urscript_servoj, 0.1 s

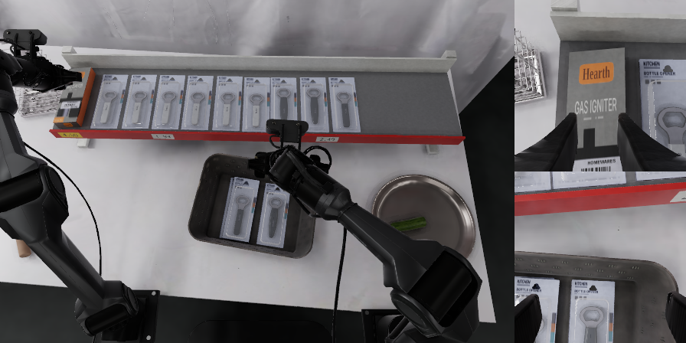R joints 45 102 -83 -22 60 57, 329 -38 173, 45 -1 -89, -1 -100 0, 85. L joints 28 122 -120 -18 64 30, 498 510 213, 55 1 -84, 4 -100 1, 27. Camera 1 -5 881, 40 4 -92, 7 -100 -1
servoj([0.7920, 1.7765, -1.4549, -0.3856, 1.0482, 0.9989]) # right
rq_move(34) # right
servoj([0.4822, 2.1313, -2.0885, -0.3224, 1.1132, 0.5279]) # left
rq_move(186) # left

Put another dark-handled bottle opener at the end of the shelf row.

servoj([0.9109, 1.7868, -1.4635, -0.4386, 1.1120, 1.1440]) # right
rq_move(31) # right
